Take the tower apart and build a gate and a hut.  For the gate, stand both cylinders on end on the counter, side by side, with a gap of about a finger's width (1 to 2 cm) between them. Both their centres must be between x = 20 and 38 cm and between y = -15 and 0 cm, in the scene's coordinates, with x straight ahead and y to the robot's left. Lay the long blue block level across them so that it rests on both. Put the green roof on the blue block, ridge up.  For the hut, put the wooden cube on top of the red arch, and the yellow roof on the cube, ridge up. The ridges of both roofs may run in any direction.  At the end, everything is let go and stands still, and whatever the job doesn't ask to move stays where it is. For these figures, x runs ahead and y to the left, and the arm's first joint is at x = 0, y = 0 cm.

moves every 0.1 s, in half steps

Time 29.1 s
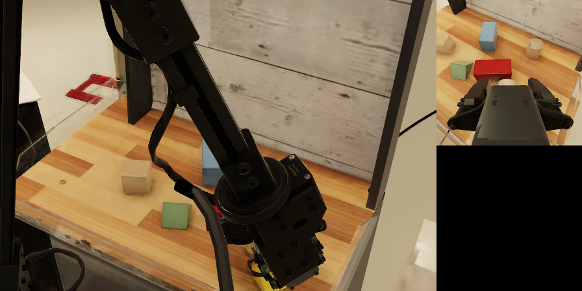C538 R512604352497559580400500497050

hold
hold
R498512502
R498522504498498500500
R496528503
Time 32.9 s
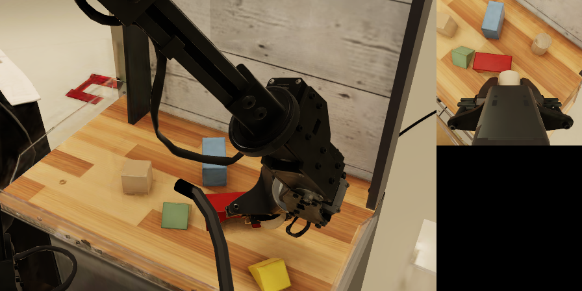C538 R514603353488582555402499479028

R510480517473478491490
R508486517471478492490
R512490518471480492490
R512490520473478493490
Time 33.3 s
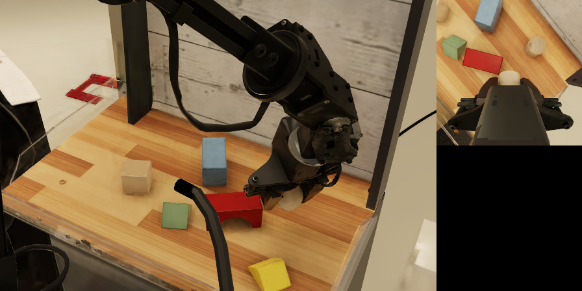C538 R518601356489593535406502466028

R510496517471478492490
R514498518469480490490
R514498518471480488490
R514500516471480488490
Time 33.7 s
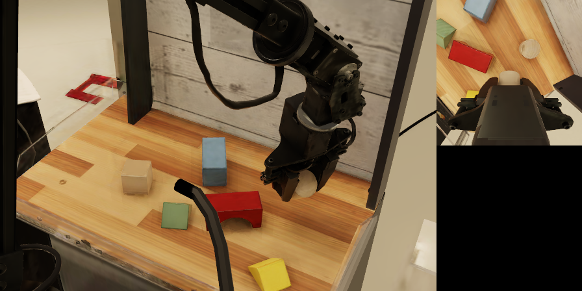C538 R522601360495599514412502452028

R514504516471482486490
R514506516471482486490
R512506514472482484490
R513508512470484484490
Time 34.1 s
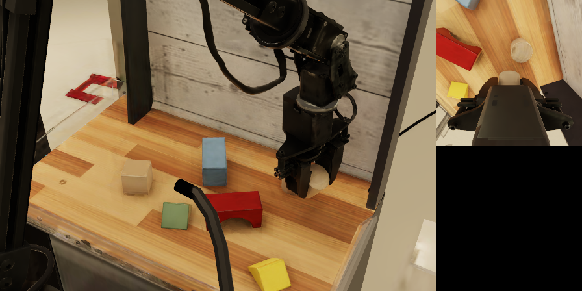C538 R526604364507600495420503440028

R513508510470484482490
R513508510472484480490
R511508509474482481490
R509508507474484481490
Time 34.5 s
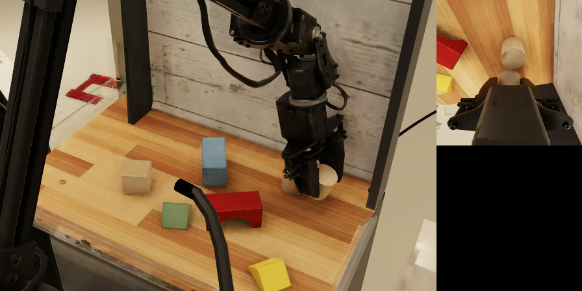C538 R529607366523595479429502430028

R506510501472484478490
R502512498475484477490
R500510498477484477490
R502508500479484475490
